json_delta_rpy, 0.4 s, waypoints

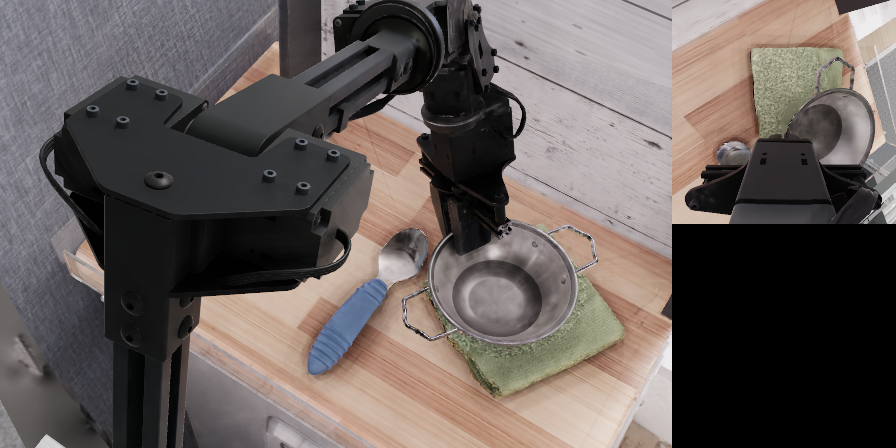R 324 9 62, -18 -34 -92, -42 -82 39, 5. Camera -12 -121 599, 45 32 -83, 58 -82 0

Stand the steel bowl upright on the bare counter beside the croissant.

{"arm": {"position": {"x": -0.5, "y": 113.0, "z": -1.2}, "rotation": {"roll": 0.6, "pitch": -0.1, "yaw": 29.4}, "grip": 0.00}}
